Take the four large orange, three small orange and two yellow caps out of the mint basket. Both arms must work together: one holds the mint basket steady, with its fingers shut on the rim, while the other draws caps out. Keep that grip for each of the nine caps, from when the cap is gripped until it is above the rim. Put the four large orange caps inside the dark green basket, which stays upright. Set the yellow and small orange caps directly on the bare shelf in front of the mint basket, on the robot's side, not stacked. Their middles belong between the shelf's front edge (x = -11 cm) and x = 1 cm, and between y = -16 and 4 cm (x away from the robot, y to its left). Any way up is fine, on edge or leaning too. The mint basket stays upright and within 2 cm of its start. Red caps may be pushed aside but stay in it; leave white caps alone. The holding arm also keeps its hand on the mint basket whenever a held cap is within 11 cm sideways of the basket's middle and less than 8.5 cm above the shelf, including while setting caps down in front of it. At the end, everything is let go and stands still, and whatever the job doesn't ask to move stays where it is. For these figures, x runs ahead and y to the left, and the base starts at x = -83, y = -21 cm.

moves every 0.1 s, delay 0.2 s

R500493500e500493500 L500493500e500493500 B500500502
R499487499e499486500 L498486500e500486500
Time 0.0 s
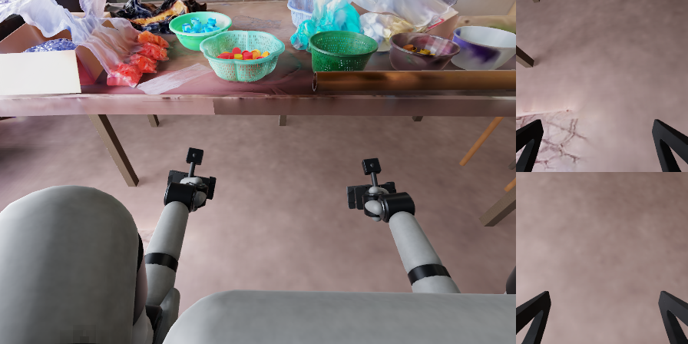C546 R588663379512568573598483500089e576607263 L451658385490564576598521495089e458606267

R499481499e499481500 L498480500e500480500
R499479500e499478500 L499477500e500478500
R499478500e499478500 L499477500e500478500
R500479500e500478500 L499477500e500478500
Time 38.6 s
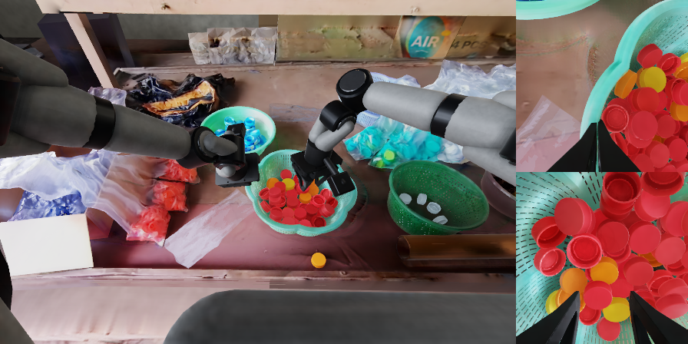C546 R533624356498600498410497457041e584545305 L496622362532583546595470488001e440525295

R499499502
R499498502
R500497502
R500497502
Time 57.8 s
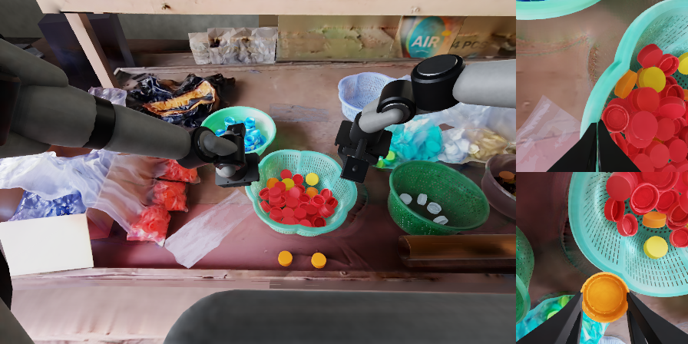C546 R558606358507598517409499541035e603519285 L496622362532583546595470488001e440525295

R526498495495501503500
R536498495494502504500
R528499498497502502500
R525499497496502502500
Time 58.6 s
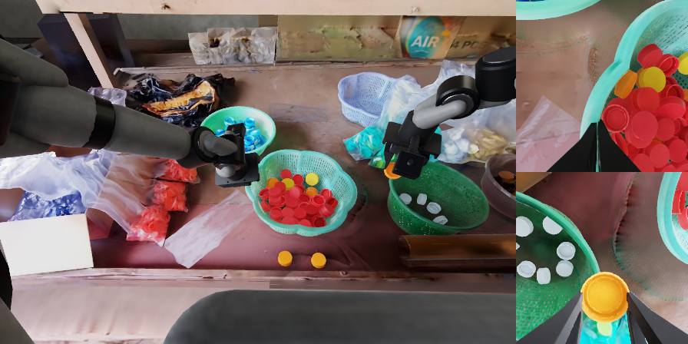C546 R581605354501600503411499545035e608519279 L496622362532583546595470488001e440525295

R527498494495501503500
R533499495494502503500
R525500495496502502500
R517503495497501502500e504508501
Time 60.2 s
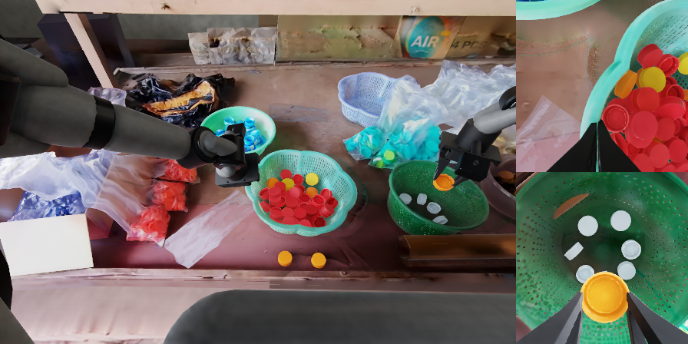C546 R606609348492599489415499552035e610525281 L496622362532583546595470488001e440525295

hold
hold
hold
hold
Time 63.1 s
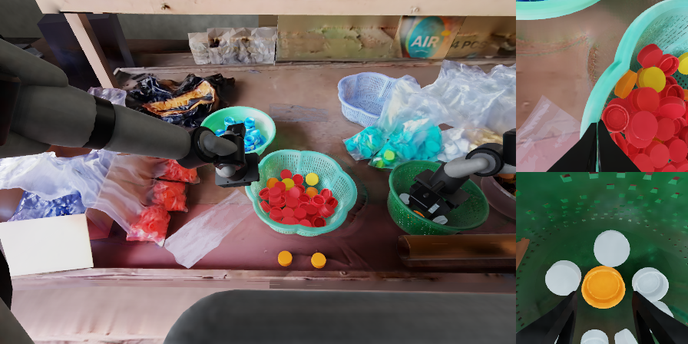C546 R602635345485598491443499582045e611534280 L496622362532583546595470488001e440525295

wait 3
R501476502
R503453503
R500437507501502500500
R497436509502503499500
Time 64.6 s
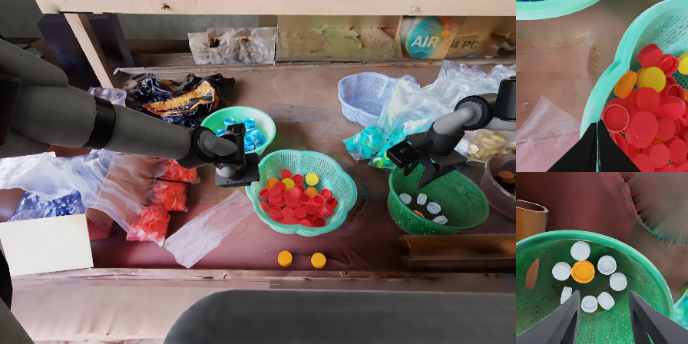C546 R588610350494600495467503594040e610518275 L496622362532583546595470488001e440525295

R464497508501510497500
R461497508501509497500e490507519
R461498508501512496500e487509521
R464498507501510497500
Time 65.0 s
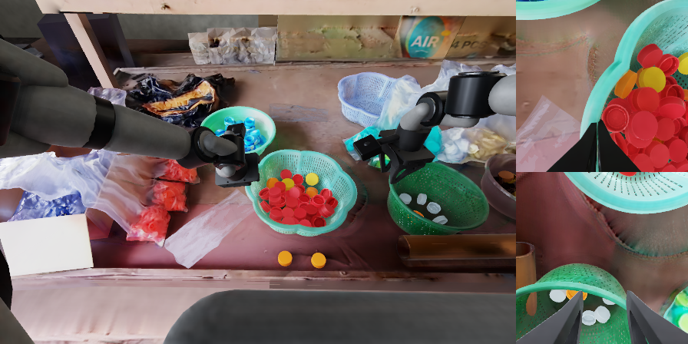C546 R576610353500600497483503599035e606518281 L496622362532583546595470488001e440525295

R462500506500509498495
R461499507501512497495
R463498508501510497500
R462499508501510498500
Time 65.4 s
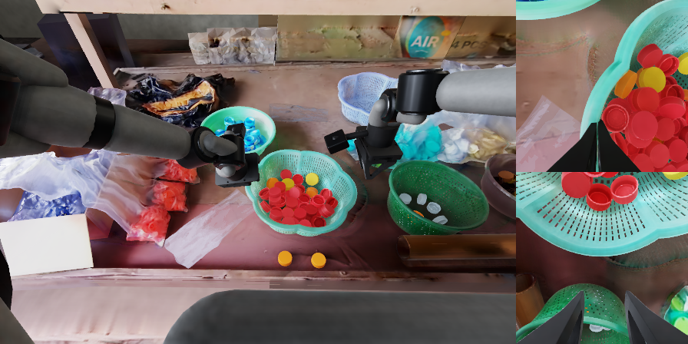C546 R563610356506600498501502600032e600522289 L496622362532583546595470488001e440525295

R464499509501513497500
R467500507500511497500
R463505506500510497495
R465509506500512497495
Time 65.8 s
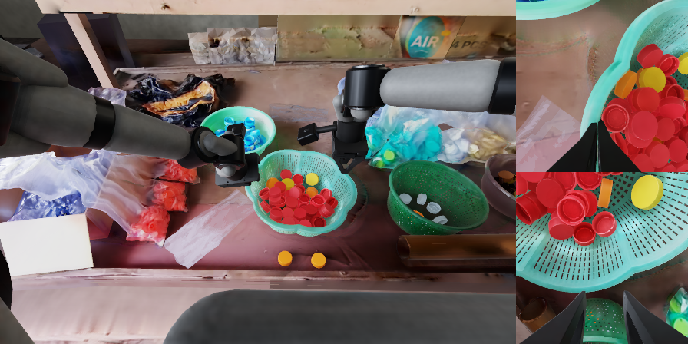C546 R550610360512599499517499598031e590526299 L496622362532583546595470488001e440525295

R466511505500511497495
R477514503500505499500
R489516502501502500500
R498517502
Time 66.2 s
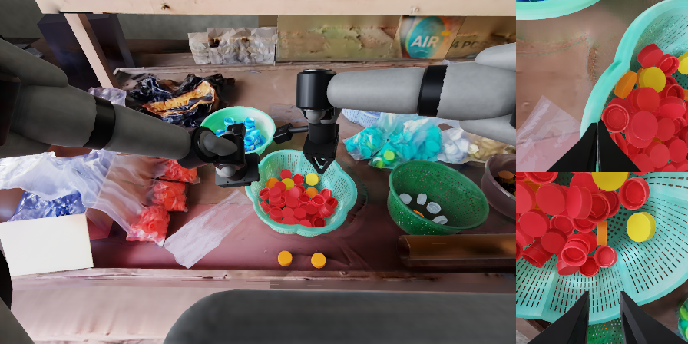C546 R538613362516599497532498595024e577532306 L496622362532583546595470488001e440525295

R501514502500502499500
R500510502
R496507502
R498506502500501500500
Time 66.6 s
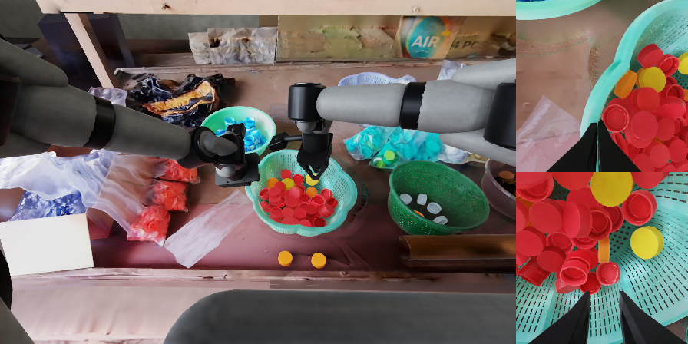C546 R537620362517598496534498594024e574537307 L496622362532583546595470488001e440525295

R499506503e494499501
R498506503e494498501
R497507500500501501500
R496502500
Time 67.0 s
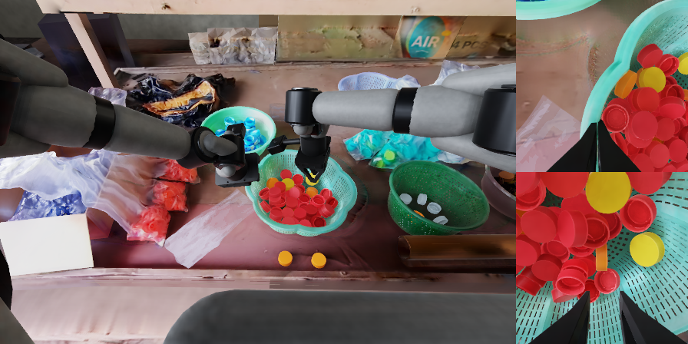C546 R537623363518598497535497594024e573539308 L496622362532583546595470488001e440525295

R498501499
R498500499
R498499499
R498499499
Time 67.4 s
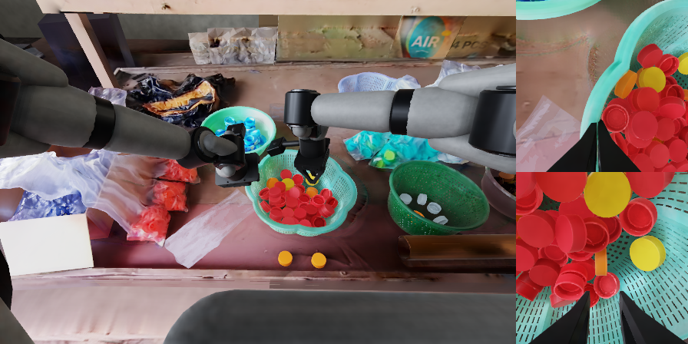C546 R537624363518598497535496594024e572539308 L496622362532583546595470488001e440525295

hold
hold
hold
hold
R501506500500501508500
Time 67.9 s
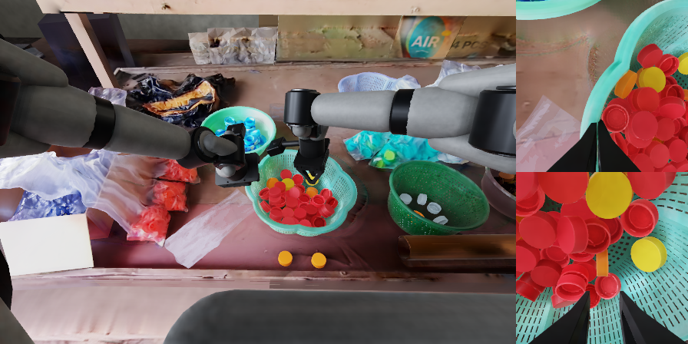C546 R537624363518598497535497593024e573540308 L496622362532583546595470488001e440525295

R503512500500502516500
R509518497499502512500
R511520496499502505500
R501515497499500503500
R496509499500499504500
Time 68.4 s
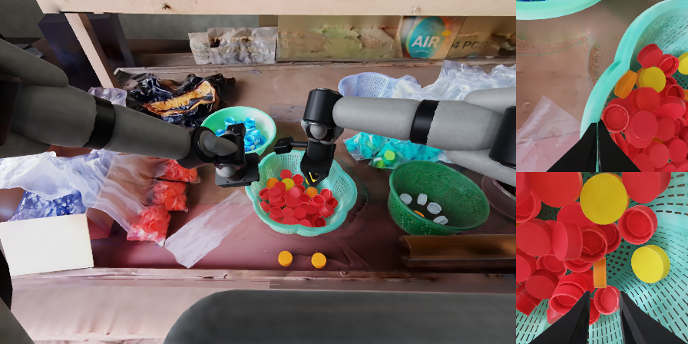C546 R538629363503600497539502592024e580544306 L496622362532583546595470488001e440525295

R499505500
R500504500
R500506499
R499507500
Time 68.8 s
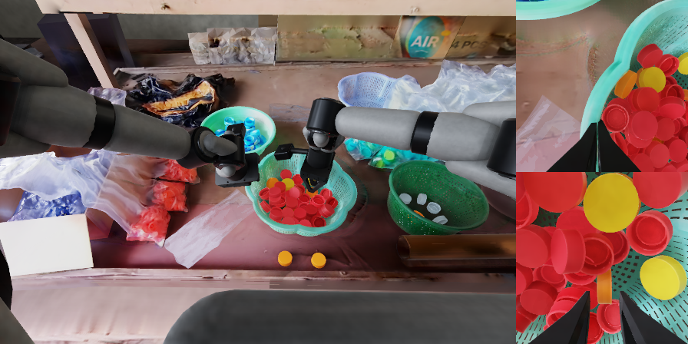C546 R537633363499600497538503593024e581548305 L496622362532583546595470488001e440525295

R499506501
R501504501
hold
R499499502
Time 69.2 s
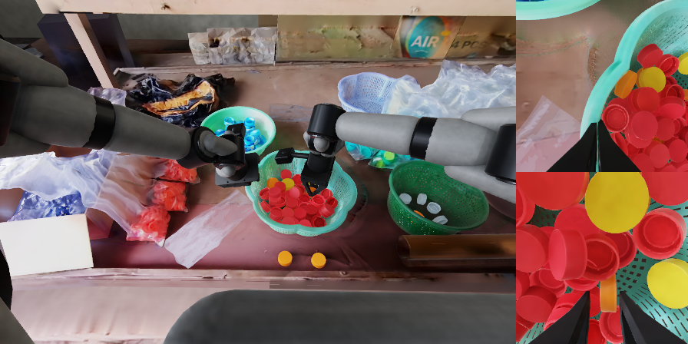C546 R537635362499600496538504592024e581549305 L496622362532583546595470488001e440525295

R500499502
R500498502
R500498502
R500499502
hold
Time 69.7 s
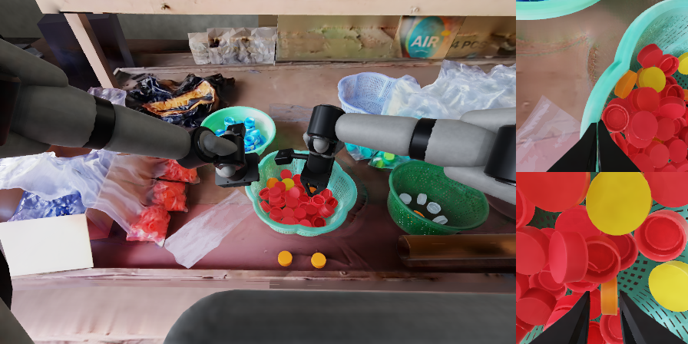C546 R537636362499600496538504592024e581549305 L496622362532583546595470488001e440525295

hold
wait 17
R500498500500500500495
R500499500500500500495
R500499500500500500492
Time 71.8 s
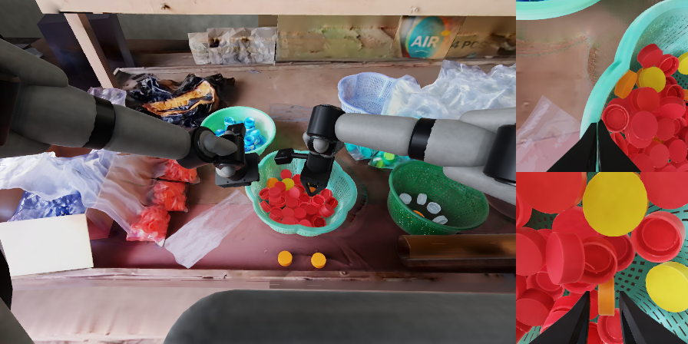C546 R537636362499600497538503593023e581549305 L496622362532583546595470488001e440525295

R500499500500500500492
R500498500500500500493
R500498500500500500495
R500499499500500500495
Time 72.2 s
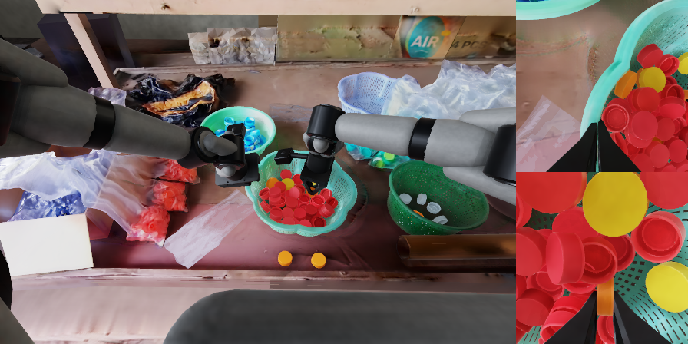C546 R537636362499600497538503593012e581549305 L496622362532583546595470488001e440525295

R500499499500500500495
R500499499500500500495
R500499500500500500506
R500487500
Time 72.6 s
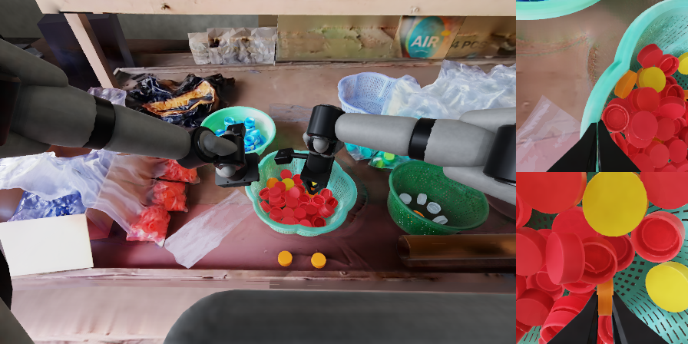C546 R537636362499600497538503593010e581549305 L496622362532583546595470488001e440525295

R499475501
R499461501
R501455500
R502453499
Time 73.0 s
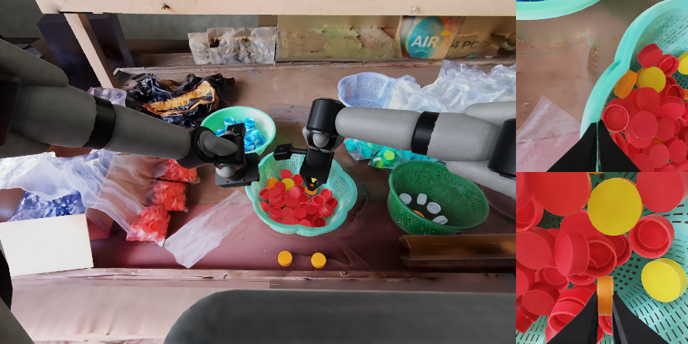C546 R536630363499600497537503593010e582546305 L496622362532583546595470488001e440525295

R502452499
R502471499
R501489499
R501502495
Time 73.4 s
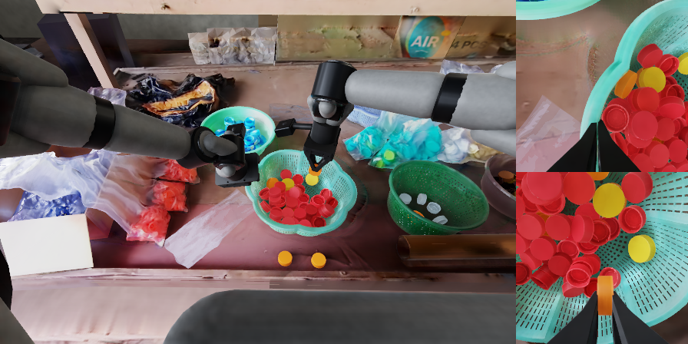C546 R536612364499600498537502593010e583536304 L496622362532583546595470488001e440525295

R501502495
R500501496
R500501496
R501500497
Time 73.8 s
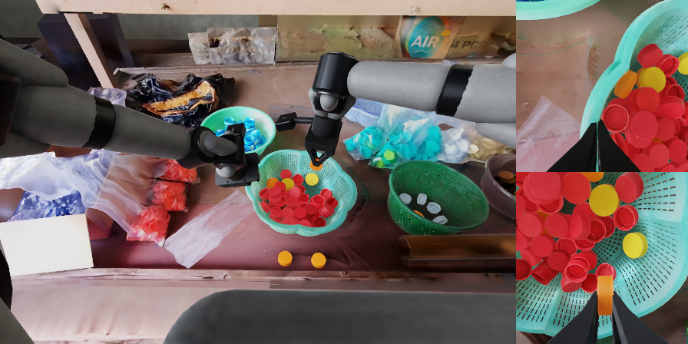C546 R537611364499600499537502593010e583534304 L496622362532583546595470488001e440525295

R500500498
hold
hold
hold
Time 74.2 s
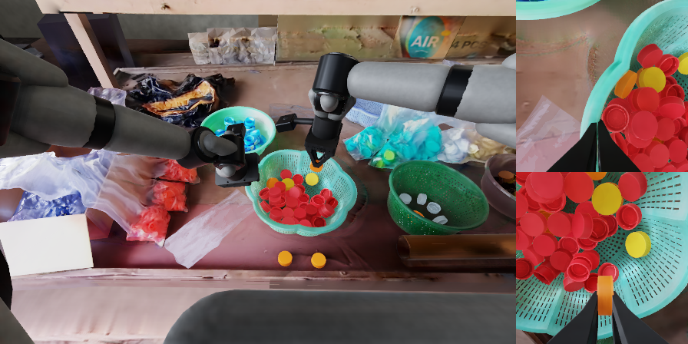C546 R537611364499600498537503593010e584534304 L496622362532583546595470488001e440525295

R496499485501493499500
R491499471502486498500
R491498475502488499500
R493496479504488499500
R493495476505486499500
R491497476504487499500
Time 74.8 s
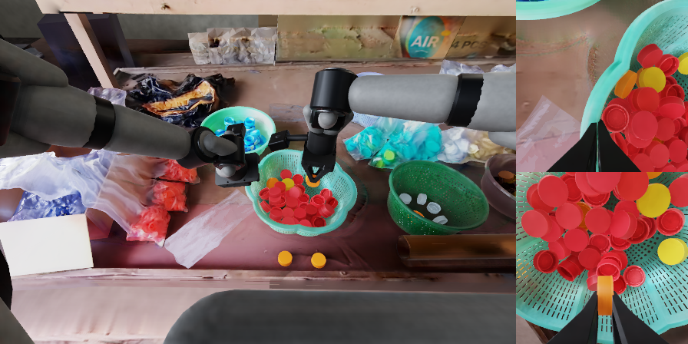C546 R534613353501600497523502597010e587533302 L496622362532583546595470488001e440525295

R491496479504487499500
R491496476505485499500
R492496480505487499500
R491496481505487499500e500486496
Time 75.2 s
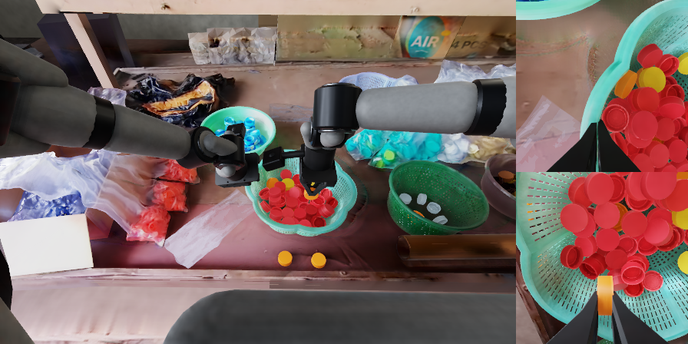C546 R530613341503600501505499600010e590530299 L496622362532583546595470488001e440525295

R490496477505485499500e499484496
R489495477503487499500
R488495478504487500500
R488496476506485499500
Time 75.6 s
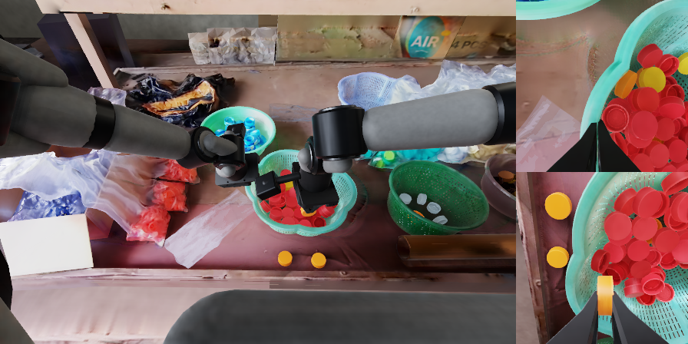C546 R527613330505600505486496599010e591526297 L496622362532583546595470488001e440525295

R488497477504486500500
R489501483508487498500
R488505483512485497500
R489514481514485495500
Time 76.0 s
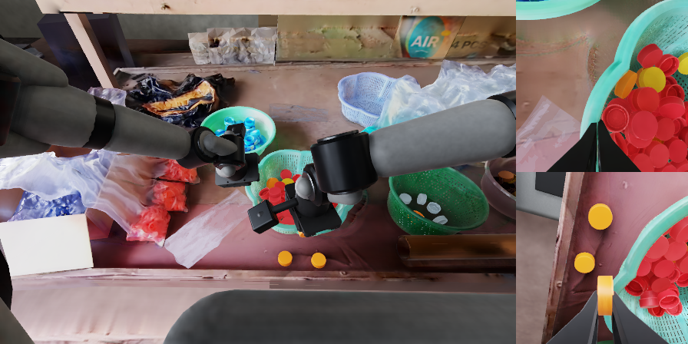C546 R525613320506599510470492595010e590525297 L496622362532583546595470488001e440525295

R490518494517489495500
R493523504519493495500
R494526507519494496500e473538513
R495516506511497498500e483522507
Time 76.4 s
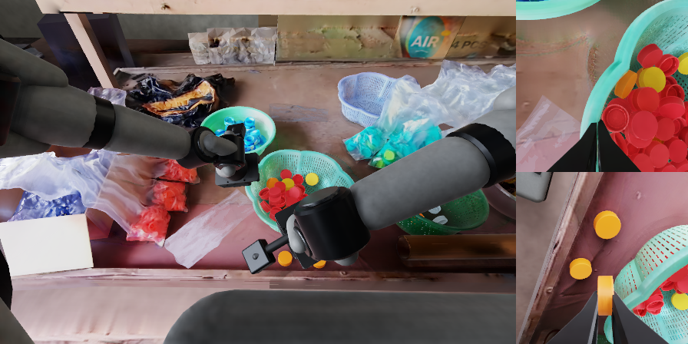C546 R523620314511594531454477586010e583530301 L496622362532583546595470488001e440525295

R495513504507498499500
R497512509508498499500
R498516508508498499500
R498512506506499499500
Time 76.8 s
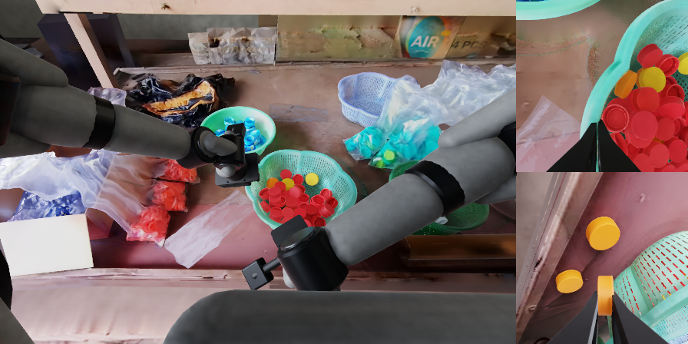C546 R523628316514588546450467580010e577540304 L496622362532583546595470488001e440525295

R497508505505499499500
R497506505503499500500
R498505505
R499505506
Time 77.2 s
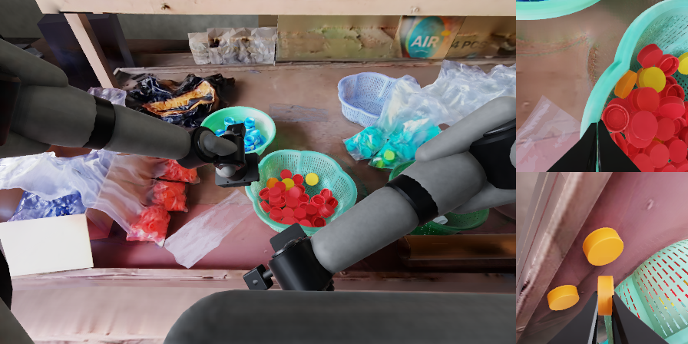C546 R523633318515584552448462576010e573545305 L496622362532583546595470488001e440525295

R497506505
R497506505
R497504504
R496501504501499501516
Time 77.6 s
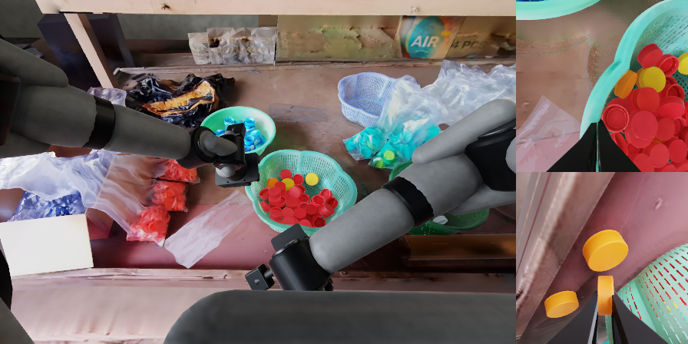C546 R524635319516584552448462577010e573546305 L496622362532583546595470488001e440525295

R496499503501499501516
R496499503501499501510
R496499503
R496499503
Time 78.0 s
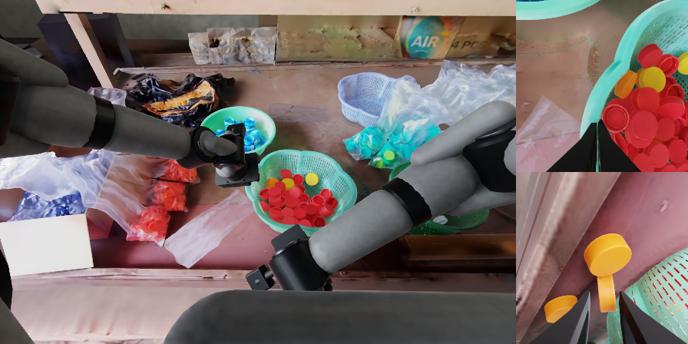C546 R524636320516584552448462577024e572547305 L496622362532583546595470488001e440525295

R497499502
R498499501
hold
hold
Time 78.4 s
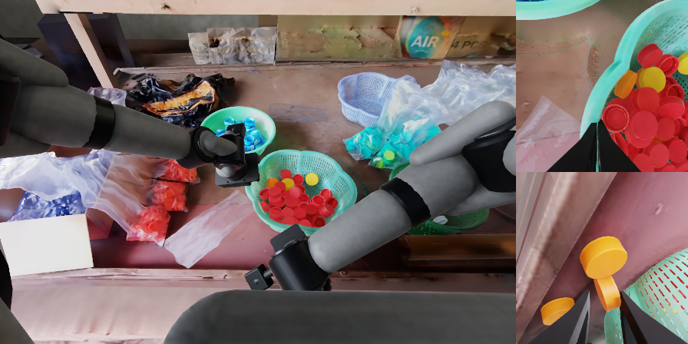C546 R523636320515584553448462576025e572546305 L496622362532583546595470488001e440525295

hold
R497481493497500501500
R495463485493501502500
R495458486488502504500
R503466494485503504500
R506469499483503504500
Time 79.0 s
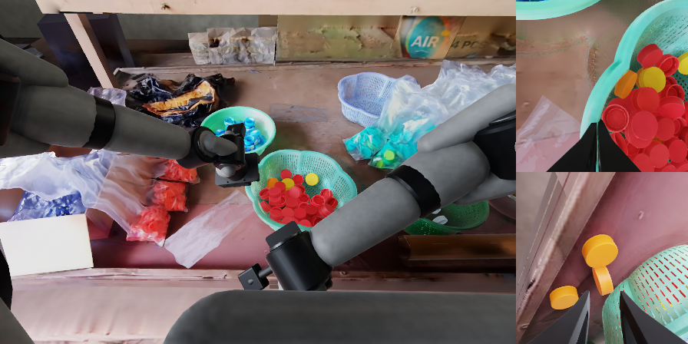C546 R520628316511588546448466579025e573539305 L496622362532583546595470488001e440525295

R504466501484503504500e513433479
R508471515490500502505e510443476
R512476528495498501505
R513481531498498500500
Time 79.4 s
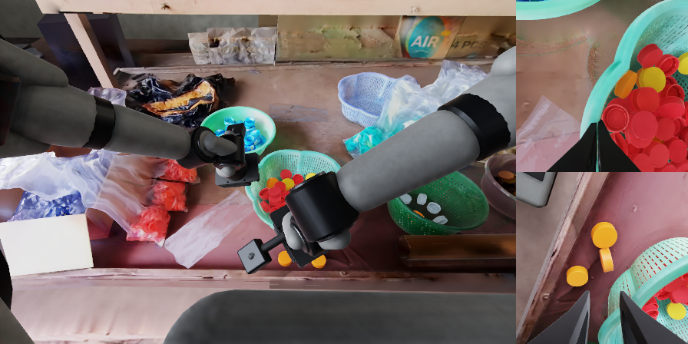C546 R520618315507597523452482586025e578517300 L496622362532583546595470488001e440525295

R516489532502498498506
R514496534505495497505
R514498536507495497500
R513497535507495497506
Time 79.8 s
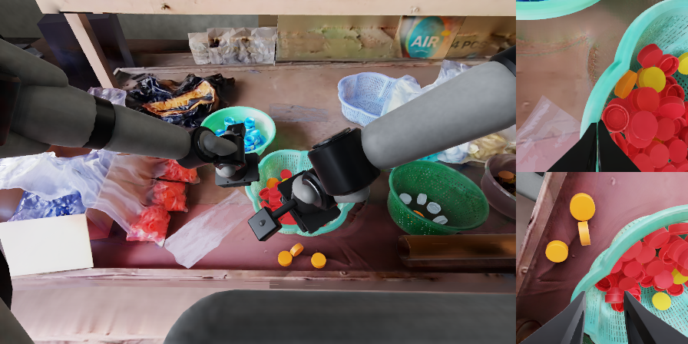C546 R524612326506597522448484584032e580506294 L496622362532583546595470488001e440525295

R512497535506494498506
R513497536506495497500
R512498535506495497505
R511498534506494497505
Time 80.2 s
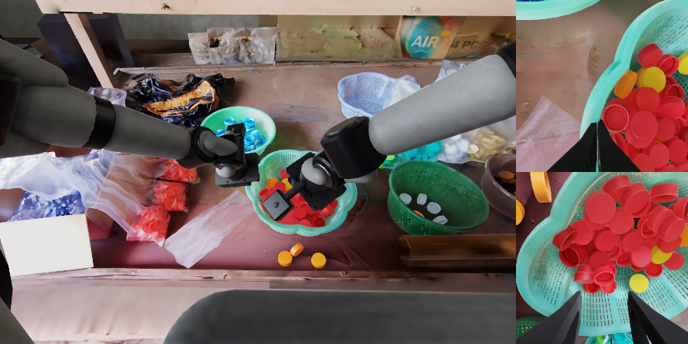C546 R530612341507595531441479578038e580505293 L496622362532583546595470488001e440525295

R511499533506494498500
R511506532505495498500
R509513530504496498500
R507516526504496499500
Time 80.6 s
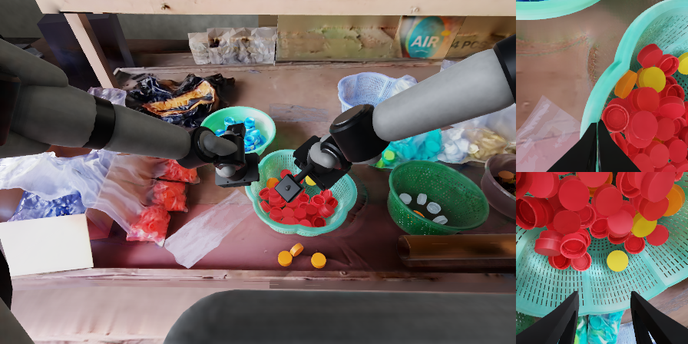C546 R535612355508592540434475571042e579506294 L496622362532583546595470488001e440525295

R503510514502497500500e502512506
R501512507
R500514506
R502514507
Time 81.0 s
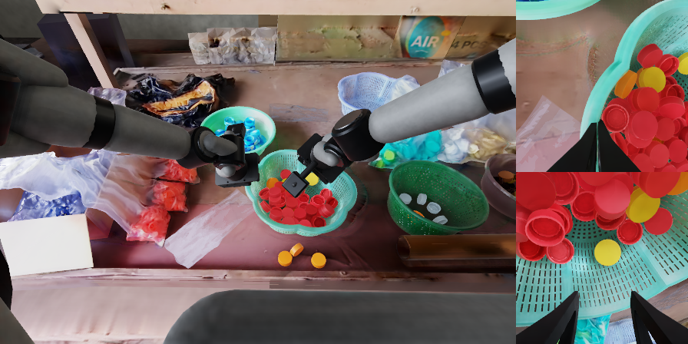C546 R538617364508590544430474567042e578512297 L496622362532583546595470488001e440525295

R499511504501499500500
R497509504
R499506504
R500506504
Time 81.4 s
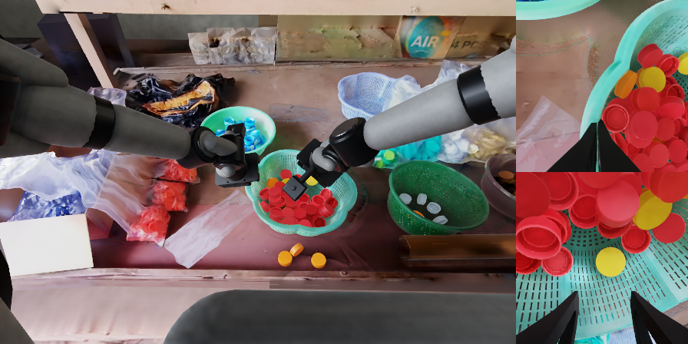C546 R539622366508590544430474567042e578516299 L496622362532583546595470488001e440525295

R499505504
R499505503
R498505503
R499502502
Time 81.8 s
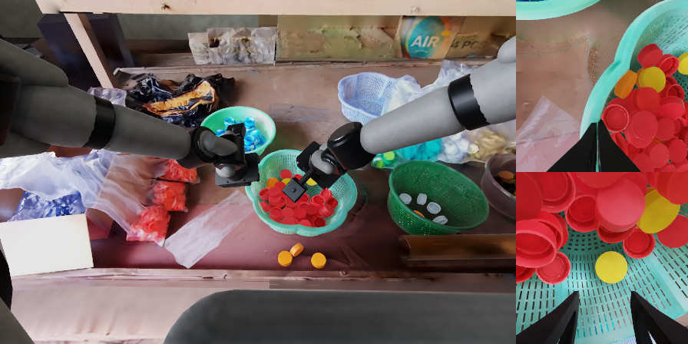C546 R539625367509589544430474567042e577519301 L496622362532583546595470488001e440525295

hold
R498498501
R498498501
R498498500
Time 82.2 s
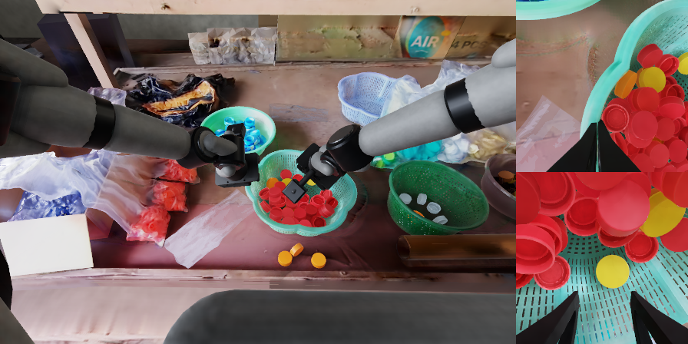C546 R539627368509590544430474567042e577520301 L496622362532583546595470488001e440525295

hold
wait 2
R499505505505505504500
R498511510509511509500
R499517507505509507500
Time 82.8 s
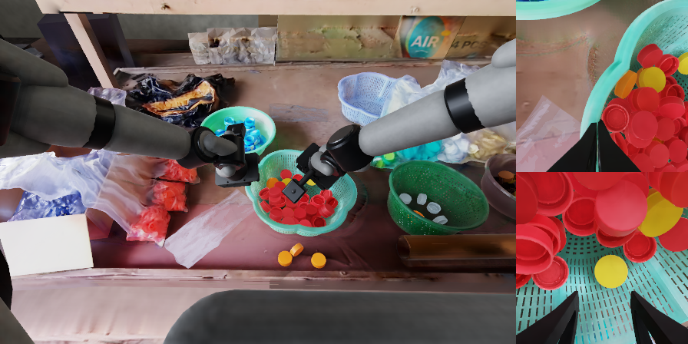C546 R539627369508589546431472566042e577521301 L496622362532583546595470488001e440525295

R503517505501506503500
R503512507501504501500
R500507507
R500504504
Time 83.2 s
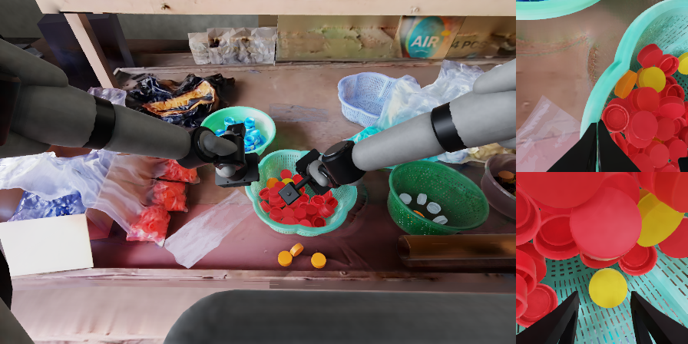C546 R538633371505586551439463570042e578528303 L496622362532583546595470488001e440525295

R502505503
R501505505
R501505505
R499506504
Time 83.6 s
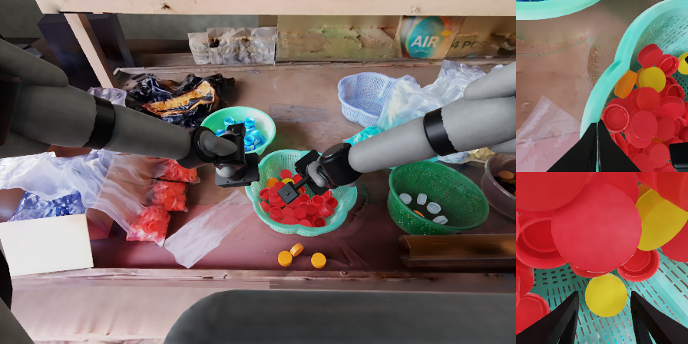C546 R539635373506586551440462571042e577531304 L496622362532583546595470488001e440525295

R498504503
hold
hold
hold
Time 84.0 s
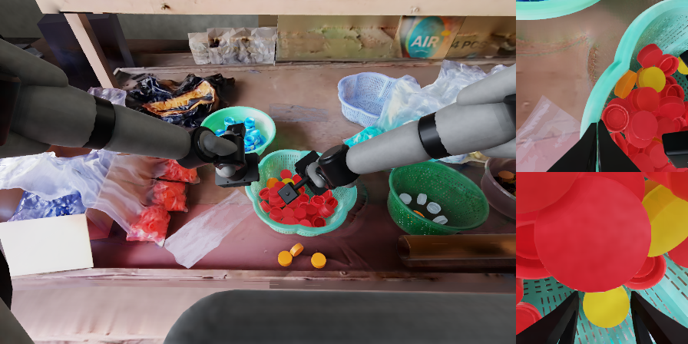C546 R539637375506585552440462571042e576533304 L496622362532583546595470488001e440525295

hold
R500499500500500501495
R500499500500500501495
R501499500500500500492
R501499500500500500492
R502499500500501500492
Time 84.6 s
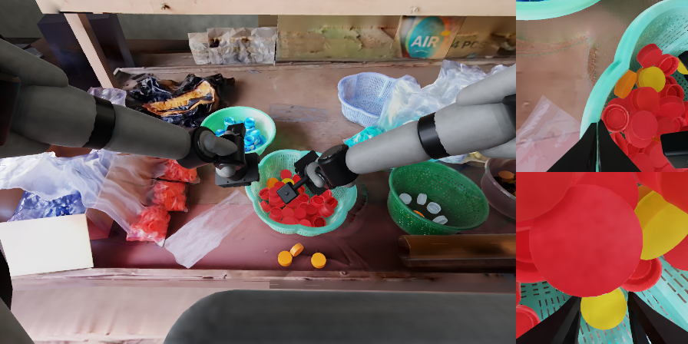C546 R538637375505585552440461570037e576533304 L496622362532583546595470488001e440525295

R502499500500501500492
R501499500500500500495
R500499499500500500495
R498487493500500500506
